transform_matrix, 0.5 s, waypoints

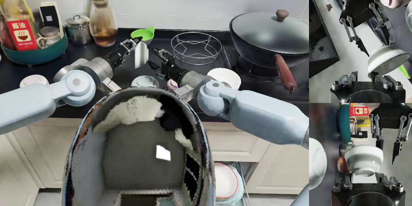R 661 18 151, 73 68 2, 0 -3 100, 53. L 654 53 209, 87 -49 0, 26 45 -85, 31. Camera -93 -10 631, 73 0 -69, 3 -100 2
right matrix: -0.682 0.000 0.731 0.661 0.731 -0.025 0.682 0.018 0.019 1.000 0.017 0.151; gripper: 0.053
left matrix: -0.416 0.256 0.873 0.654 -0.745 0.454 -0.488 0.053 -0.521 -0.853 0.002 0.209; gripper: 0.031

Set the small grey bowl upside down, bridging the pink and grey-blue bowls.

right matrix: -0.722 -0.056 0.690 0.652 0.653 0.273 0.706 0.007 -0.228 0.960 -0.161 0.152; gripper: 0.012
left matrix: -0.454 0.192 0.870 0.646 -0.641 0.607 -0.469 0.156 -0.618 -0.771 -0.153 0.201; gripper: 0.100
